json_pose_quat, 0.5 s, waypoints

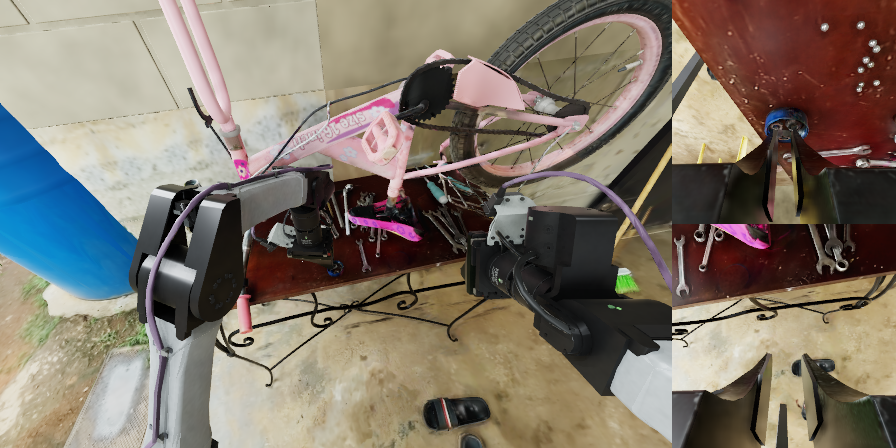R 343 -190 151, 81 12 -57, 15 -99 0, 26. L 416 101 36, -1 3 -100, 100 3 -1, 12. Camera 54 -2 558, 68 14 -72, 13 -99 -7
{"right": {"position": [0.343, -0.190, 0.151], "rotation": [0.034, -0.885, -0.067, -0.460], "gripper": 0.026}, "left": {"position": [0.416, 0.101, 0.036], "rotation": [0.013, -0.698, -0.716, -0.006], "gripper": 0.012}}

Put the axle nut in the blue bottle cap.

{"right": {"position": [0.343, -0.191, 0.151]}, "left": {"position": [0.415, 0.098, 0.035], "rotation": [0.005, -0.695, -0.719, -0.004], "gripper": 0.007}}
